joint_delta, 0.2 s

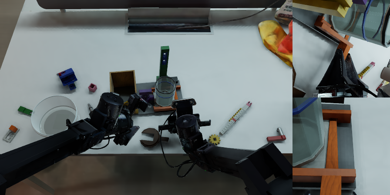R joints 32 109 47 31 21 13, 428 -94 28, 85 14 -51, 16 -99 0, 33. L joints -33 94 57 -2 10 -85, 366 33 111, 52 -56 -64, 50 -40 77, 88. Camera -4 -5 852, 51 4 -86, 6 -100 0

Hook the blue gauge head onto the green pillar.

R502495497499503501501 L502499501496499503496
